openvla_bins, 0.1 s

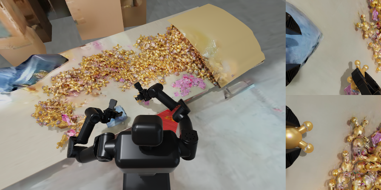R -40 17 1478, -31 10 95, 77 -55 31, 42. L -214 143 1357, 25 -5 97, 91 35 -22, 58. Camera 1346, -1 -50 -87

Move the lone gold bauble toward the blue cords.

118 131 127 129 126 123 84 128 128 128 128 128 128 155
